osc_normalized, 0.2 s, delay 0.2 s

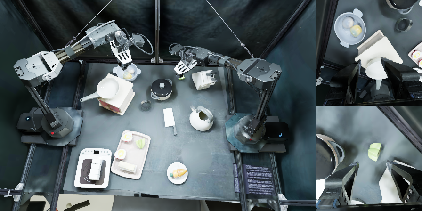R 314 -149 77, 15 13 -98, 67 -75 0, 58. L 257 161 220, -1 -1 -100, -86 -52 1, 42. Camera -320 -19 1040, 41 0 -91, 3 -100 2

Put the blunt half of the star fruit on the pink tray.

[0.022, 0.010, -0.106, -0.047, -0.034, -0.106, -0.85, 0.000, 0.000, 0.000, 0.000, 0.000, 0.000, -0.34]
